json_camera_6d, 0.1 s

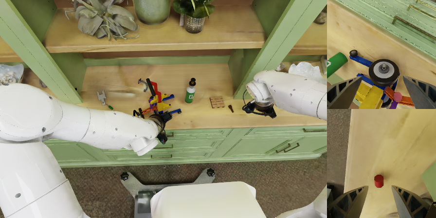R 488 -3 862, 45 27 85, -38 -81 45, 39. L -12 45 837, 22 -13 97, -82 51 25, 64. Camera 809, 0 -50 -87
{"right": {"position": [0.488, -0.003, 0.862], "rotation": [-0.809, 0.525, 0.265, -0.376, -0.808, 0.454], "gripper": 0.039}, "left": {"position": [-0.012, 0.045, 0.837], "rotation": [0.523, 0.852, -0.001, -0.824, 0.506, 0.254], "gripper": 0.064}}

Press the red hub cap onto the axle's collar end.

{"right": {"position": [0.493, -0.002, 0.868], "rotation": [-0.801, 0.535, 0.268, -0.383, -0.803, 0.458], "gripper": 0.040}, "left": {"position": [-0.012, 0.045, 0.837], "rotation": [0.522, 0.853, -0.003, -0.825, 0.505, 0.253], "gripper": 0.063}}
